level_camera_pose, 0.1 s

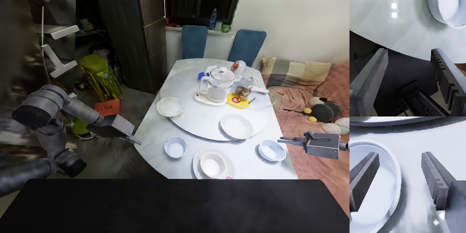R 554 546 301, -57 65 51, 79 25 56, 36. L -171 471 246, 47 88 1, 86 -45 -23, 36. Base. Head 0 50. Camera 622, 0 77 64, 100 0 0
R638637325443565551579525556036 L457618311547588501586455477036 B500500500 E500500

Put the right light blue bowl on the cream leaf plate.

R637644323443565550579527555036
